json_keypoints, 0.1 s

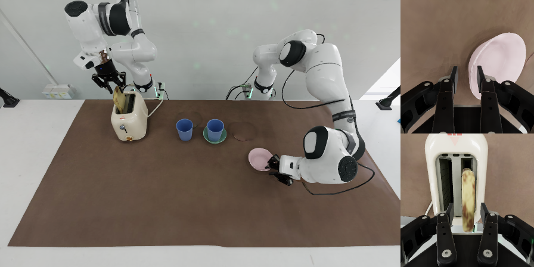R 334 -421 218, -2 0 -100, 10 -100 0, 46. L 650 285 31, -39 -25 -88, -73 -50 47, 32. Camera 993 -39 788, -59 1 -81, 1 100 1
{"right": {"points": [336.7, -421.0, 337.7, 331.1, -387.6, 217.9, 337.6, -453.7, 217.6]}, "left": {"points": [696.5, 314.9, 136.9, 630.6, 271.8, 42.8, 668.4, 297.4, 18.8]}}

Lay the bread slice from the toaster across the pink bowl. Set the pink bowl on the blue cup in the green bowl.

{"right": {"points": [335.5, -421.9, 332.8, 332.5, -389.2, 212.7, 338.9, -454.9, 212.8]}, "left": {"points": [690.3, 316.9, 140.9, 626.1, 273.8, 45.6, 663.8, 299.5, 22.3]}}
